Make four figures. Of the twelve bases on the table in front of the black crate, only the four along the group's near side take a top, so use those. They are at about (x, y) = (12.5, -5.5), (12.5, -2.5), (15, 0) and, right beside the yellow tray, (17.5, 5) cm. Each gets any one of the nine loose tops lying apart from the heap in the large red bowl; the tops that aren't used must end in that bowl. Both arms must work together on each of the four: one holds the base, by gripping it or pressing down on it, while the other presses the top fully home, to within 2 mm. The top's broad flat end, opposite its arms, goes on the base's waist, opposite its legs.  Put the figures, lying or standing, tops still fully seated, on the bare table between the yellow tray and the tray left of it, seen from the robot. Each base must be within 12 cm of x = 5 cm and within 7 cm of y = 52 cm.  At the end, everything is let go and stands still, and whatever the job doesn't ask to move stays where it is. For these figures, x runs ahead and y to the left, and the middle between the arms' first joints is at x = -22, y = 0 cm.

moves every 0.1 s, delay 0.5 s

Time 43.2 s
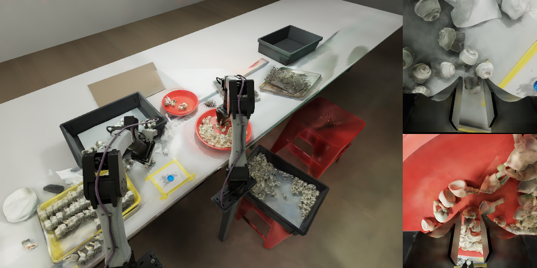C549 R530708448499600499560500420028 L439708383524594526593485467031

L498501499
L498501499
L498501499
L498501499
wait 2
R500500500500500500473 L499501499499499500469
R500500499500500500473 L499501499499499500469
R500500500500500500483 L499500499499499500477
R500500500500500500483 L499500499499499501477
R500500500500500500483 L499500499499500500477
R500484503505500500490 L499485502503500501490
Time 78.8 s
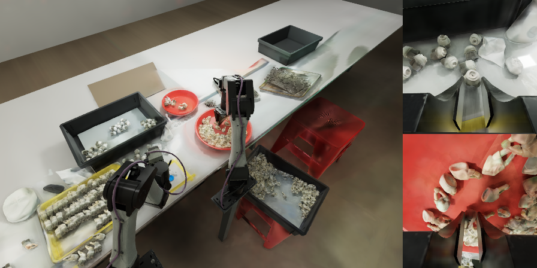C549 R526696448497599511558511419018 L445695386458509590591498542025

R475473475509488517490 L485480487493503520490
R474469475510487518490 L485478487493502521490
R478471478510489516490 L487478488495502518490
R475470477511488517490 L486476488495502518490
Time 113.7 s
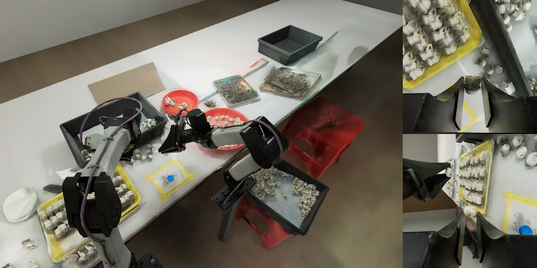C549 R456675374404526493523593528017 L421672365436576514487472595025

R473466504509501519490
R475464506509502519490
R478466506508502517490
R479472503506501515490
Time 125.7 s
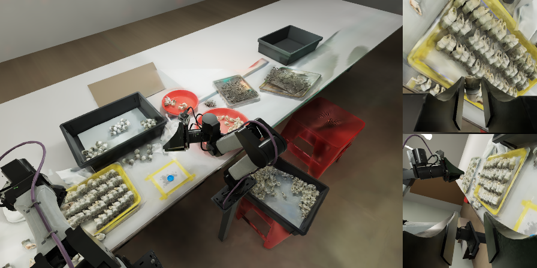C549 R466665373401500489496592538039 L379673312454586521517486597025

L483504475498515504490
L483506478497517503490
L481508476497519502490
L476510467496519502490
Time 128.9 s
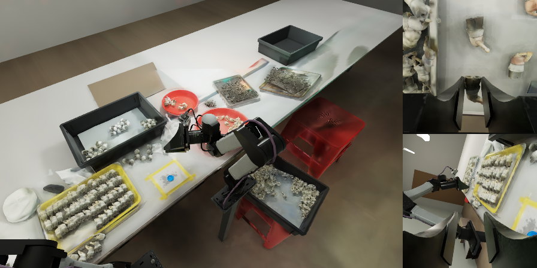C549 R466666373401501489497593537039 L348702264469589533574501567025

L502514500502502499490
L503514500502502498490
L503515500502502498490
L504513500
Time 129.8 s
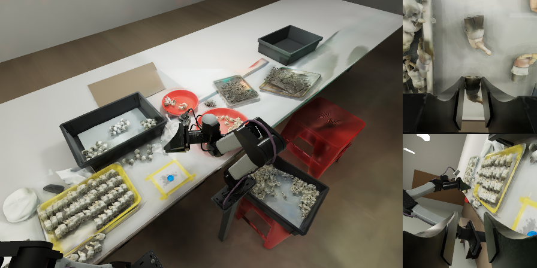C549 R466666373401501489497593537039 L348706264472590534576499566025

hold
L501501500500500500515
L501501500500500500515
L501501500500500499514
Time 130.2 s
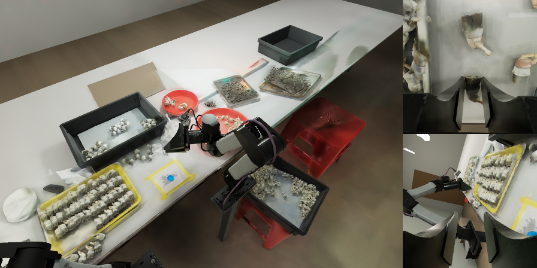C549 R466666373401501489497593537039 L348707264472589535576498565025

hold
hold
hold
hold
L497488499499500503500
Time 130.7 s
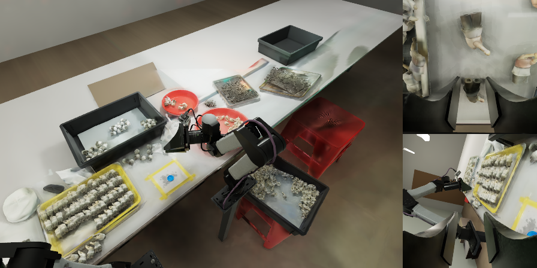C549 R466666373401501489497593537039 L349707264472589535576498565038

L494477499498500507500
L491461498498500512500
L489446498497500517500
L489434498496500520500
L491432498496500520500
L494443499497500517500
L496453499497500514500
L498465499498500510500
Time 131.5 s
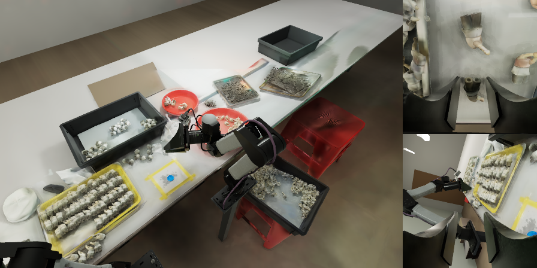C549 R466666373401501489497593537039 L348704264469588535576502565038

L499473500498500508500
L499478500499500506500
L499480500499500506500
L499480500499500506500
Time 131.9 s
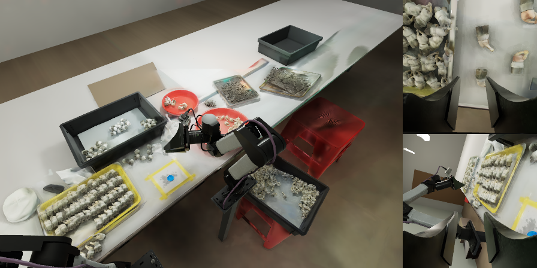C549 R466666373401501489497593537039 L345688263454583533575516565038

L499480500499500506500
L499482500499500505500
L499489500499500503500
L500496500
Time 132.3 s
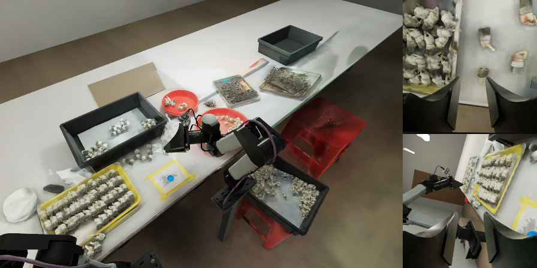C549 R466666373401501489497593537039 L345687263453582532575517564038

hold
hold
hold
hold
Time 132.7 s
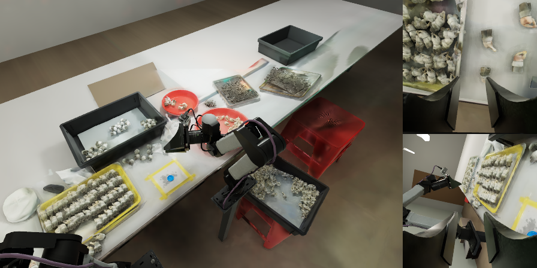C549 R466666373401501489497593537039 L345682263449580532574521564038

hold
hold
hold
hold
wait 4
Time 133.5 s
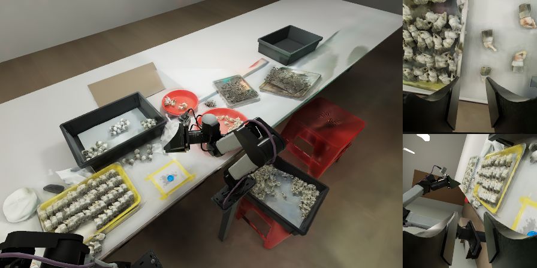C549 R466666373401501489497593537039 L345682263449580532574521564038

done
